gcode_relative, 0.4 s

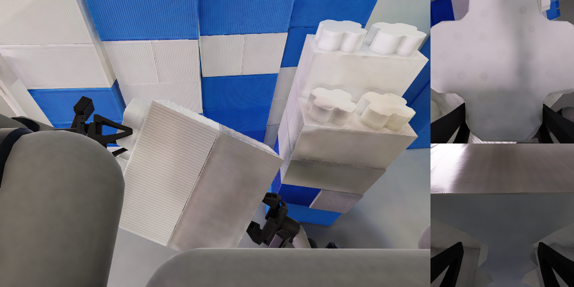R 330 -14 509, 44 88 19, 52 -42 74, 73. L 410 265 669, 30 -93 -22, -22 -29 93, 59. Base. Camera 63 62 1013, 70 0 -72, 1 -100 0

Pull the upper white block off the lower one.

T1 G91 G1 X5.3 Y10.5 Z1.7 A0.0 B0.0 C0.0 S72.3
T2 G91 G1 X0.0 Y0.0 Z0.0 A0.0 B0.0 C0.0 S18.4
